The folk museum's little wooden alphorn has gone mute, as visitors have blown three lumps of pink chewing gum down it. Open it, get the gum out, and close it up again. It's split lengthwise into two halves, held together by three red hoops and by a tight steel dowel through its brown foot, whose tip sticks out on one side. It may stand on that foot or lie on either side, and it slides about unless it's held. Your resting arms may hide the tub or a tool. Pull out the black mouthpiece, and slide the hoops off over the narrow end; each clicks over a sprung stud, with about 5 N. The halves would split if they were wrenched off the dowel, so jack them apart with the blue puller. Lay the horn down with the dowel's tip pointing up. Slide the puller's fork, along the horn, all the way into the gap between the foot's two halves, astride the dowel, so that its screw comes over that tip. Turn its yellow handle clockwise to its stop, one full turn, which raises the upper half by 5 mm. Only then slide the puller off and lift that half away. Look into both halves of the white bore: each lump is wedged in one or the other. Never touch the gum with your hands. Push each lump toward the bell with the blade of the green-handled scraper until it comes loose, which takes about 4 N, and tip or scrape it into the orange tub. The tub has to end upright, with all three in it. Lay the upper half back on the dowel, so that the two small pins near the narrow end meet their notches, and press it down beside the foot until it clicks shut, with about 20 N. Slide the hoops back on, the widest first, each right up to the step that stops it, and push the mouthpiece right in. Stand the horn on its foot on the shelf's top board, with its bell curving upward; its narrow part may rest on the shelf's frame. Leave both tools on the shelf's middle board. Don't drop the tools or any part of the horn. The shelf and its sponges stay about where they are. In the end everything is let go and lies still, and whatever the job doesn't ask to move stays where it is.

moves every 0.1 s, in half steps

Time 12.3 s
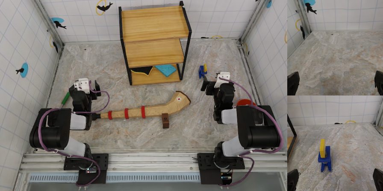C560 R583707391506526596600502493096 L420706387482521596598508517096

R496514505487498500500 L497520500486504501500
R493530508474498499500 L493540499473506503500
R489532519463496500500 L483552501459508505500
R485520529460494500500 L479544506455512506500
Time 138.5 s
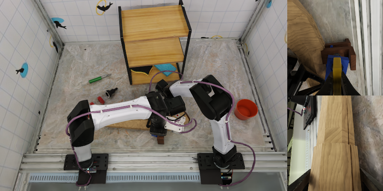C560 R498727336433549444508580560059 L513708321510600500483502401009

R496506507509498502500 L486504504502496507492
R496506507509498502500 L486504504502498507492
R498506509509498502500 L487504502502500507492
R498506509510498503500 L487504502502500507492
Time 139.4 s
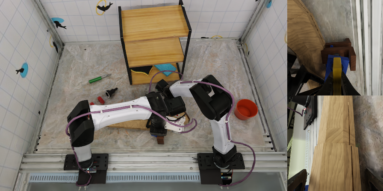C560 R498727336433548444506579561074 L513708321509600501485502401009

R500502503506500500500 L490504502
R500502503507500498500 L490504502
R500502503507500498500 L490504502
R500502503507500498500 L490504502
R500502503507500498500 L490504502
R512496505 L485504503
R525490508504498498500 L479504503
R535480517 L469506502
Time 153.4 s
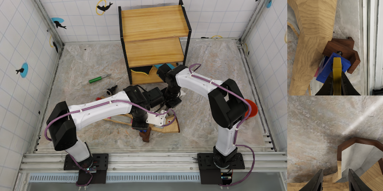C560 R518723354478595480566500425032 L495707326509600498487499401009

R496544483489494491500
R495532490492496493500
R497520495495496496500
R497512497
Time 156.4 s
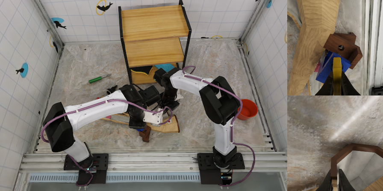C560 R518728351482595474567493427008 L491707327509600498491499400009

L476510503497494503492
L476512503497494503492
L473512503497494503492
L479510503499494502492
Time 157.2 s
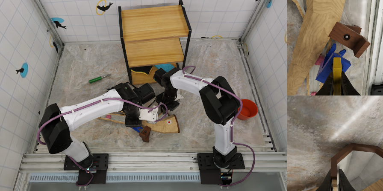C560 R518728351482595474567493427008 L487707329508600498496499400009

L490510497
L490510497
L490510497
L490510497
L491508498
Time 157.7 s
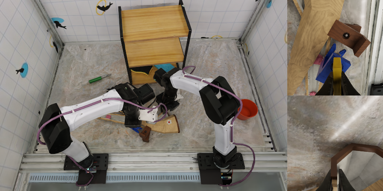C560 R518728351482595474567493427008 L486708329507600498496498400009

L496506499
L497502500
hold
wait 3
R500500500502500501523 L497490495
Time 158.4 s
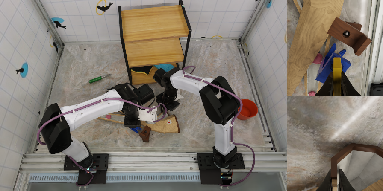C560 R517728351482595474567493427010 L485708329507600497497497400009

R500500500502500501523 L492478491497502503492
R501500498500500500517 L491462489
R505494491 L492448491
R516472490494498495500 L507436501503500497492
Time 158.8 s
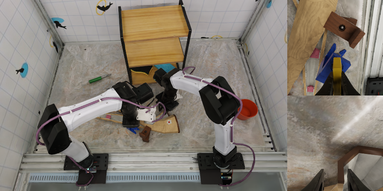C560 R517729352480595476568496426030 L484704328505600496497496400009

R526448488491498492500 L513432506507498492492
R529424503498496493500 L518438516513492488492
R527404521508494497500 L523444525517486483492
R526416519510494498500 L520458523515486486492
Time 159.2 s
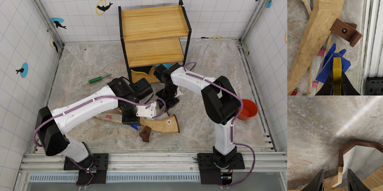C560 R517723354481595476569496427030 L485697329510599500499500400009

R540418518522490495500 L531460534520480480492
R552420516533486492500 L542460546526476472492
R558416518545484491500 L554456560536470465492
R562420516549484492500 L562454569539468460492
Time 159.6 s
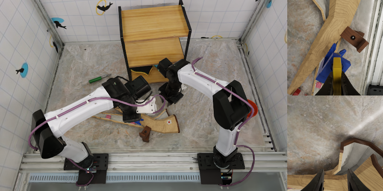C560 R521712357481598490573507432030 L488692333519598511510509401009

R565430516552482492500 L564462573541466459492
R561438524555482492500 L565470574538464459492
R558436531559482493500 L567472576539464457492
R552432534562482492500 L570464578541464456492
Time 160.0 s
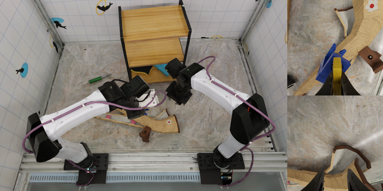C560 R529704357482598510579521442030 L493691341528592529527521406009

R551430536562482492500 L573458578543464453492
R551428536565482492500 L574452579544464451492
R551428536565484492500 L574450579544462448492
R549424535565484492500 L573444581544462448492
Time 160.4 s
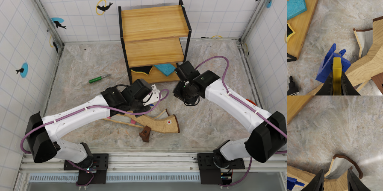C560 R535697358481592533584533457030 L499691349535581547544530415009

R545420536566486494500 L570440581544462446492
R543418536566486494500 L569436580545462444492
R542416534567486492500 L564440576544462446492
R541412532567488492500 L564440573544462446492
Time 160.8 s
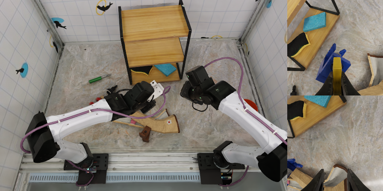C560 R541689359477581554587541474030 L504688357539566564561534429009

R539410531569488493500 L561442573543462444492
R536406528569490493500 L558446571543462444492
R536404526570490492500 L553444567543462444492
R534400521572492493500 L549440563542460441492
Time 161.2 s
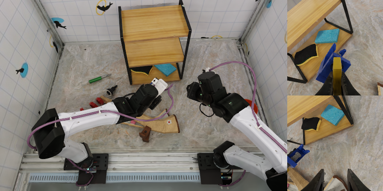C560 R546681360474565571590544493030 L509687365537548579576532444009

R534396519572492493537 L546438557542460441492
R534394516572494493537 L538438554541460440492
R529390512572494493519 L532438549541462440492
R528390508573494494500 L526440543539462439492
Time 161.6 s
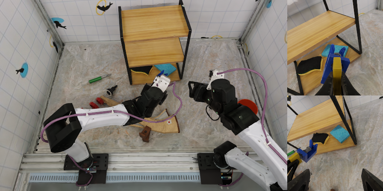C560 R550672360471544585591540510066 L514684372531529591589526461009

R526388501573496494500 L521440537541462437492
R524386497573494494500 L519442530539462436492
R519384490575494496500 L517452520534468445492
R519382484575494496500 L515458516529474451492
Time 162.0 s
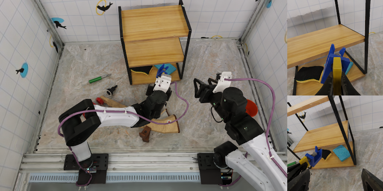C560 R553664360470524592592533521066 L516683376522514597596516476009

R512382476575492496500 L512456508522482459492
R510380469576492494500 L512456505519488466492
R510380464576492494500 L511456502513492472492
R510382458576492494500 L513462500512494476492
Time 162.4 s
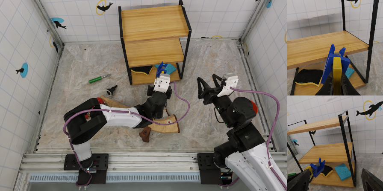C560 R555654356466496594592520534066 L515681378516506598598508483009

R509382450576494494500 L516470500510496479492
R507384443576494494500 L517470499510496479492
R505390439575494493500 L517474499507498482492
R508394438571496495500 L508478499506498487492
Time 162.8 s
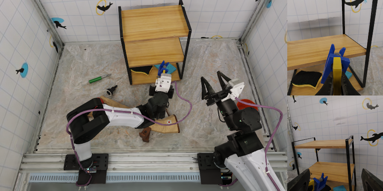C560 R556644352462472588591506541066 L517679377515503599599504485009

R507406443562496495500 L503482500503500490492
R505416441555496497500 L500490503502500494492
R507426446549498498500 L502498501
R506434447544498498500
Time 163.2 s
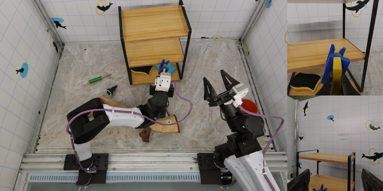C560 R556638347459457581590496543066 L517677377515500599599501485009

R506440453540500500500
R508446454537500500500
R508450457534502500500
R511452457534502500500
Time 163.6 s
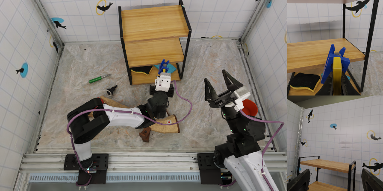C560 R555634344458450576590490543066 L517677377515500599599501485009

R512456458535504499500
R513462464530504499500
R510464467524504500500
R509464468520502501500
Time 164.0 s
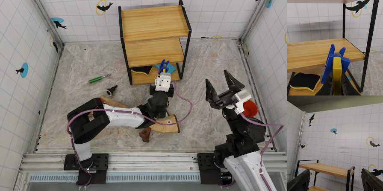C560 R556633343458446573590486542066 L517677377515500599599500485009

R509468471517502502500
R508470472517502502500
R509470474516502503500
R508474478514502502500
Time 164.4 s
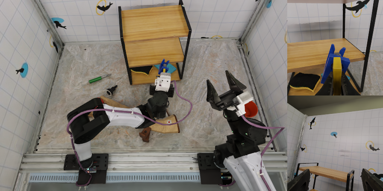C560 R556631341458443570590485541066 L517677378515500599599500485009

R506482487509502502500
R504490493
R501494496
hold
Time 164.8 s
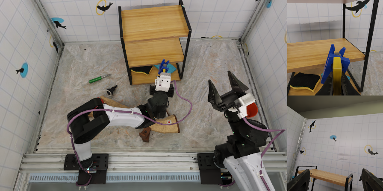C560 R557629339459440569590483540066 L517677378515500599599500485009

hold
hold
hold
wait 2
L504500511497500485492
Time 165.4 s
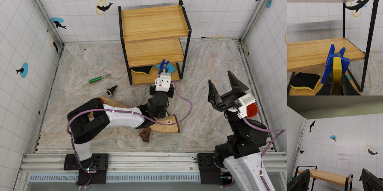C560 R557629339459440569590483539066 L518678378515501599599500485009

L506500524496502470492
L511500539494502461492
L510502553492504454492
L511500567493504459492
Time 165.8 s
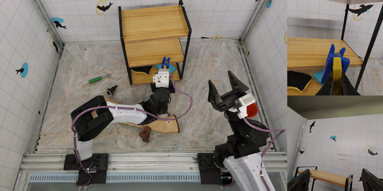C560 R557629339459440569590483540066 L519678383514500599598482487009

L516502574495506469492
R500502503 L518504581496506480492
R502504504 L519506585497508492492
R502504504 L516506567497508497492
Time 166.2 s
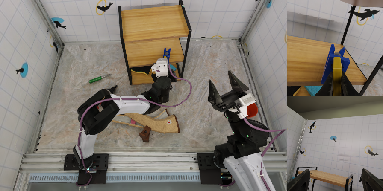C560 R557629339459440568590483540066 L521678397513501599595472488009

R502504504 L515502568498506499492
R500504503 L515498571
L513498561501504498492
L507506553
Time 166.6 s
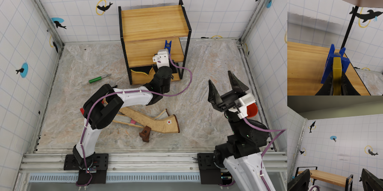C560 R557629339459440568590483540066 L522677408513500599595470488009

L505512544
L508516531500504500492
L504516520
L501518508
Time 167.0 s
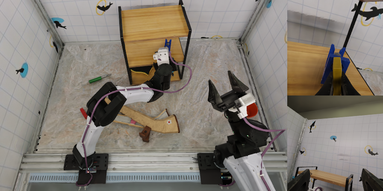C560 R557629339459440569590483540066 L523680412513501599595471488009

L502516504
L502514504
L502514504
L502514504500502500532
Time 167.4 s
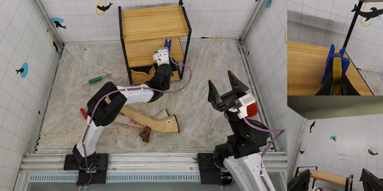C560 R557629339459440569590483540066 L523680412513500599595470488013

L502514504500504500532
L502514504500504500522
L500506503
L496502502
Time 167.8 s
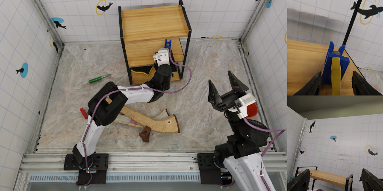C560 R557629339459440569590483540066 L523681413515501599594470486039

L497502500
L496504499
L497506497
L491504471499498502500
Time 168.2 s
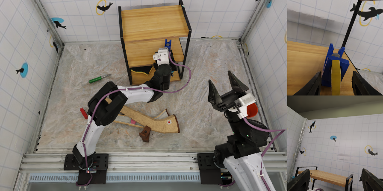C560 R557629339459440569590483540066 L523681413515500599594470486039

L484500444499496502500
L484490418499498502500
L483478403499500504500
L484464415500500503500
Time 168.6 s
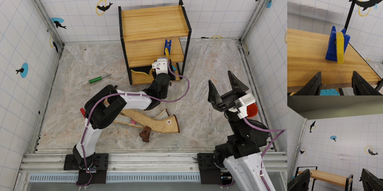C560 R557629339459440569590483540066 L522687402518504598595474483039

L486454430502510507500
L487452441502518513500
L488460450500530521500
L495468456498538530500
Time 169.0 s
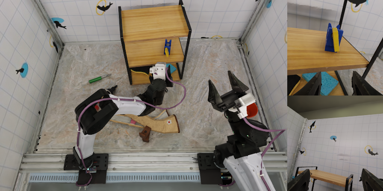C560 R557629339459440569590483540066 L520685393527507596594478475039

L496480462497544534500
L490490465497544537500
L487498463496546539500
L491500458497546540500
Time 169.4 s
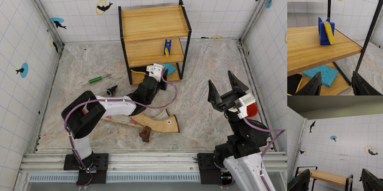C560 R557629339459440569590483540066 L518686390544515588590490457039

L491498452497548540500
L489500451499550538500
L483504449497550537500
L482508447497550537500
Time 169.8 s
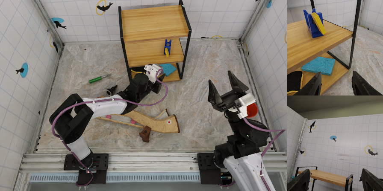C560 R557629339459440569590483540066 L515688385559526577579502439039

L480512443498550536500
L480512438498552536500
L475516437498552536500
L474514435500554534500
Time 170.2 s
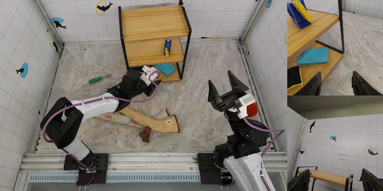C560 R557629339459440569590483540066 L511691380569538562563511423039

L472516431501554533540
L469520429501556533540
L467522425500556531520
L463524423500556531500
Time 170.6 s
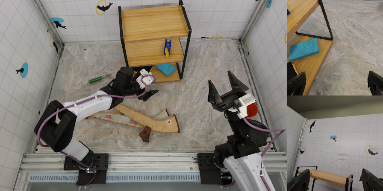C560 R557629339459440569590483540066 L506696374575550544542516411079

L463520421499556528500
L461516419501558527500
L461512419502560523500
L461506422503560521500
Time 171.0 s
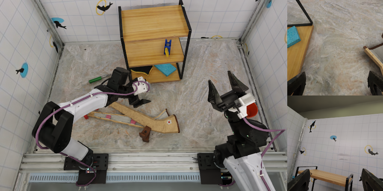C560 R557629339459440569590483540066 L499704365575562524517517403079

L462500425503560518500
L460502424503560518500
L459508422501560517500
L460516421498558517500
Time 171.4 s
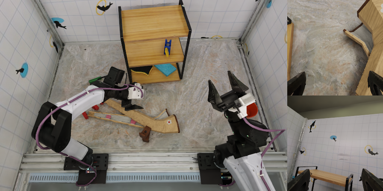C560 R557629339459440569590483540066 L493707358572569508492519402079

L468516430497550513500
L471516438495544512500
L475512447493538508500
L478506455493532508500
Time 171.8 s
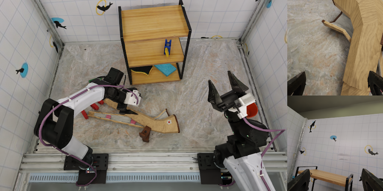C560 R557629339459440569590483540066 L488711352568573495473519405079

L481502460493528505500
L487494466492522503500
L488494468492518503500
L489496470490516502500
